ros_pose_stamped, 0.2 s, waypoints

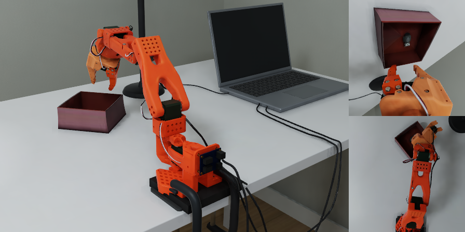R 341 -38 92, 58 -5 -81, 58 72 38, 33. Camera -509 399 382, 74 -56 -37, -61 -79 0
pose: {position: {x: 0.3412, y: -0.0377, z: 0.0923}, orientation: {x: 0.362, y: 0.880, z: 0.093, w: 0.294}}
gripper: {position: 0.0335}

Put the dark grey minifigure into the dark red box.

pose: {position: {x: 0.3318, y: -0.0575, z: 0.1226}, orientation: {x: 0.380, y: 0.867, z: 0.090, w: 0.310}}
gripper: {position: 0.0342}
